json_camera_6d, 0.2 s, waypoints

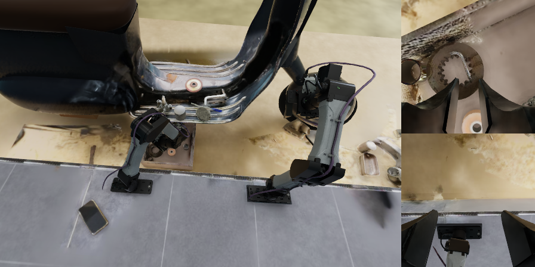R 402 -76 772, 3 4 100, 100 6 -3, 87. L -261 70 1149, -73 -5 68, 46 -77 45, 26. Camera 866, 1 -49 -87
{"right": {"position": [0.402, -0.076, 0.772], "rotation": [0.064, -0.997, 0.037, 0.998, 0.062, -0.032], "gripper": 0.087}, "left": {"position": [-0.261, 0.070, 1.149], "rotation": [-0.501, -0.641, -0.582, 0.462, -0.767, 0.446], "gripper": 0.026}}

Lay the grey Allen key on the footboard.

{"right": {"position": [0.402, -0.076, 0.772], "rotation": [0.064, -0.997, 0.037, 0.998, 0.062, -0.031], "gripper": 0.087}, "left": {"position": [-0.267, 0.070, 1.152], "rotation": [-0.499, -0.643, -0.581, 0.461, -0.764, 0.451], "gripper": 0.025}}
